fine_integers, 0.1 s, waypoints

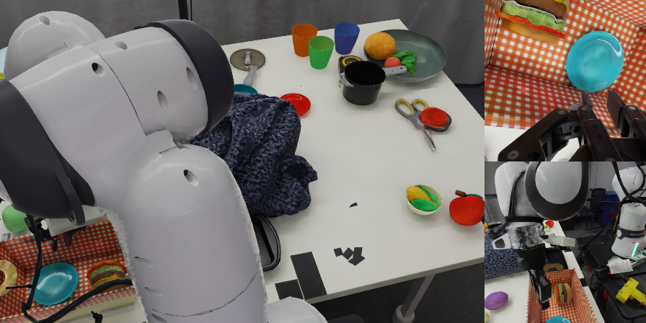R 439 247 115, -9 29 -95, -34 89 31, 24. Camera -175 33 965, 64 -17 -75, -25 -97 0
43941,24742,11463,5462,-30237,-4790,2388

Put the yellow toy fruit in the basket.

42700,20988,15269,5247,-30048,-4436,2369
